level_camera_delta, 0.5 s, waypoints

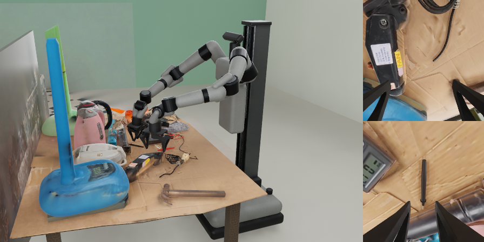R -260 763 1810, -13 99 6, -40 1 -92, 35. L -122 676 1484, 0 100 0, 91 0 -41, 89. Camera 813, 0 34 94, 100 0 0

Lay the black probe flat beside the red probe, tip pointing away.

R500507498499500500501 L501500501501500499501
